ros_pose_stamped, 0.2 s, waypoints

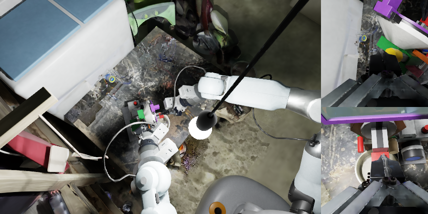R 628 -218 194, 46 46 -76, 71 -71 0, 0. L 654 -127 330, 54 -54 -64, -75 4 -66, 0. Camera 483 17 1099, 17 -28 -94, -85 -53 0
right_pose: {position: {x: 0.6275, y: -0.2184, z: 0.1945}, orientation: {x: -0.866, y: -0.361, z: -0.319, w: 0.131}}
right_gripper: {position: 0.0000}
left_pose: {position: {x: 0.6536, y: -0.1272, z: 0.3300}, orientation: {x: -0.553, y: 0.718, z: -0.420, w: 0.056}}
left_gripper: {position: 0.0000}

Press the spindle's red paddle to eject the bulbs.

right_pose: {position: {x: 0.6256, y: -0.2180, z: 0.1914}, orientation: {x: -0.867, y: -0.361, z: -0.316, w: 0.132}}
left_pose: {position: {x: 0.6537, y: -0.1271, z: 0.3299}, orientation: {x: -0.553, y: 0.717, z: -0.420, w: 0.056}}
